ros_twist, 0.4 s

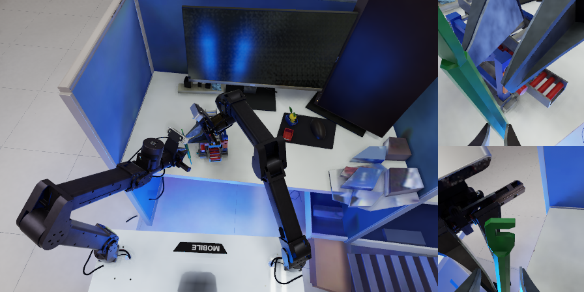R 364 62 187, -43 85 -30, 89 35 -28, 27. L 338 82 148, 70 -52 -49, -59 -81 0, 11. Camera -171 -44 946, 56 0 -83, 4 -100 3

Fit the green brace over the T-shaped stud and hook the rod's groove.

right_twist: {linear: {x: -0.011, y: 0.025, z: -0.009}, angular: {x: -0.01, y: 0.00, z: 0.00}}
right_gripper: {position: 0.027}
left_twist: {linear: {x: 0.000, y: 0.000, z: 0.000}, angular: {x: 0.00, y: 0.00, z: 0.00}}
left_gripper: {position: 0.000}
